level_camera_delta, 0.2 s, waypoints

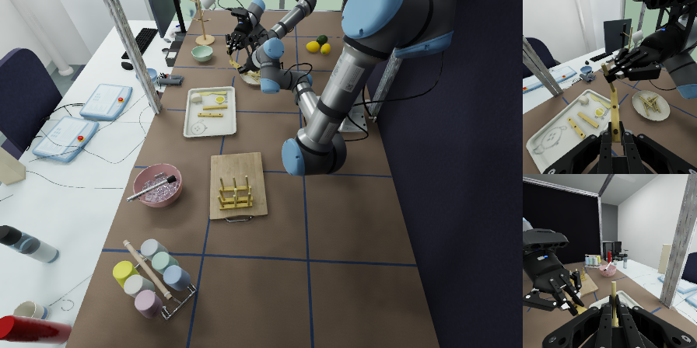R -158 716 1212, -44 30 -85, -88 1 47, 9. L -90 767 1137, -44 68 58, 80 0 60, 18. Camera 1015, -1 82 57, 100 1 0

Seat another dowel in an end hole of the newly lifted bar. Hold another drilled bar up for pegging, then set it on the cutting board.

R500503498500500500491 L500500500500500500482
